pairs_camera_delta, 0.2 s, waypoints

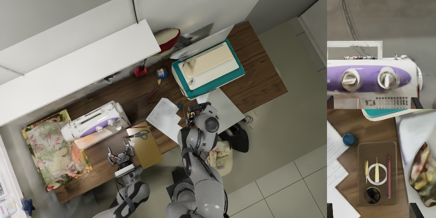R 203 54 1299, -3 -6 100, 98 -20 2, 88. L -268 197 1208, -43 -90 10, 90 -42 7, 88. Camera 1489, 0 -11 -99

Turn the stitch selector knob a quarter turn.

R: position x=+0 y=+0 z=+0 rotation rx=+0.0 ry=+0.0 rz=+0.1 grip=+1 | L: position x=-1 y=+1 z=+0 rotation rx=+0.1 ry=+0.2 rz=-0.1 grip=-1
